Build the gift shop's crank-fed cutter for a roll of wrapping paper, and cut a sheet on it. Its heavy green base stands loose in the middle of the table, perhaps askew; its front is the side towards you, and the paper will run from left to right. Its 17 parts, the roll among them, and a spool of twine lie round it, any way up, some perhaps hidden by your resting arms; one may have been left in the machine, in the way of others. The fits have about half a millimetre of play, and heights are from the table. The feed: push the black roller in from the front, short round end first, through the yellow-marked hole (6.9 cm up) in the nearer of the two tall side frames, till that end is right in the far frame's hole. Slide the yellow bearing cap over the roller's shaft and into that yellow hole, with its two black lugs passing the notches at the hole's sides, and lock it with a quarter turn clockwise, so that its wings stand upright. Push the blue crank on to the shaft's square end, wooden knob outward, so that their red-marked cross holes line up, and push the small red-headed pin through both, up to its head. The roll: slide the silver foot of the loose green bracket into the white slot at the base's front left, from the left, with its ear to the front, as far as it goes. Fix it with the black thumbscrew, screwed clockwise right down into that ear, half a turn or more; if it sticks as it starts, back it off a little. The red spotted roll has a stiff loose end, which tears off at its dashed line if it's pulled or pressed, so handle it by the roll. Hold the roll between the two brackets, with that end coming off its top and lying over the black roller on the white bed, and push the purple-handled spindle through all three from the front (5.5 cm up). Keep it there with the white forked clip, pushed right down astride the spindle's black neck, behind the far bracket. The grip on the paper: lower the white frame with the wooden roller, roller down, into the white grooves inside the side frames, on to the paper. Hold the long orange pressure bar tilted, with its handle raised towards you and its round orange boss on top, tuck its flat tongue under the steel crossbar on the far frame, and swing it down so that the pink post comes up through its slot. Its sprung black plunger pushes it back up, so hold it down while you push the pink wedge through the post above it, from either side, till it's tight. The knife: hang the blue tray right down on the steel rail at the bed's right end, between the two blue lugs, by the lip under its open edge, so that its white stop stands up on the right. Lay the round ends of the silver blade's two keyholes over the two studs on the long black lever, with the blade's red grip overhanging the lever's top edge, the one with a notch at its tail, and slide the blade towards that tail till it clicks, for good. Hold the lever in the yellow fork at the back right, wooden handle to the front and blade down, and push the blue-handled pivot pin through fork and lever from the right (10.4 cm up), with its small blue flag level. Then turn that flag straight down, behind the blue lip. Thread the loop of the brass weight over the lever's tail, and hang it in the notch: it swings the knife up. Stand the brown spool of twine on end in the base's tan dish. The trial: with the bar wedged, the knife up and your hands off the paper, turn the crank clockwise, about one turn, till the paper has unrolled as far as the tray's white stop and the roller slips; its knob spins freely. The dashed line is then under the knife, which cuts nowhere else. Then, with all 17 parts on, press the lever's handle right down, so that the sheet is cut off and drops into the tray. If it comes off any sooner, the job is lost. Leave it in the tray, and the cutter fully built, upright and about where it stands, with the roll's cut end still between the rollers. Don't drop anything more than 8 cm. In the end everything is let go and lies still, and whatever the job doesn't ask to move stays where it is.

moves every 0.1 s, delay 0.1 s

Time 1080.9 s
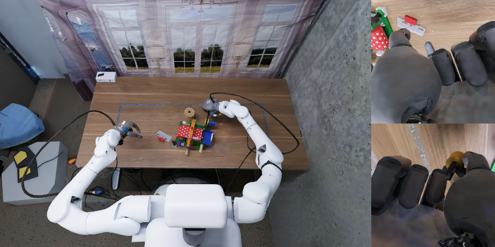C561 R545814445524596515549501413028e602743340 L440790393541589481457537582031e387734282

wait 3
R500501500
R500502499
R500503498
R500504498500500501490
R500505498
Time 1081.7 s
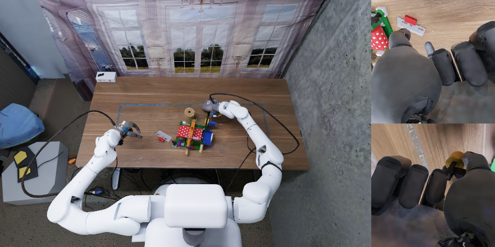C561 R545815444523596515549501413028e602744339 L440790393541589481457537582031e387734282

R500505498
R500506499
R500506500
R500508500
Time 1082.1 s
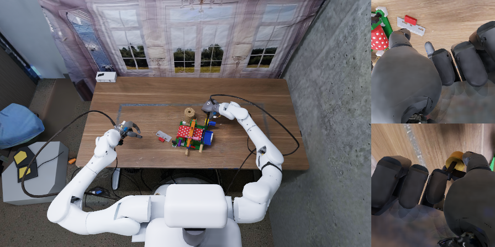C561 R545816444523596515548502412028e603745339 L440790393541589481457537582031e387734282

R499510499
R500509498
R500508498
R500509498
